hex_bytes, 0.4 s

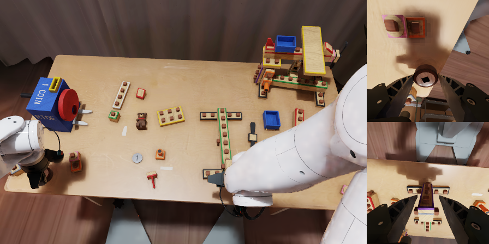R 142 733 196, 2 96 27, -100 2 -1, 49. L -457 782 223, -23 97 -9, 25 -3 -97, 51. Camera 829, 0 88 47, 100 0 0

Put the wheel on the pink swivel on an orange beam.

8008008008008008006528B47756EF948835B48DE2
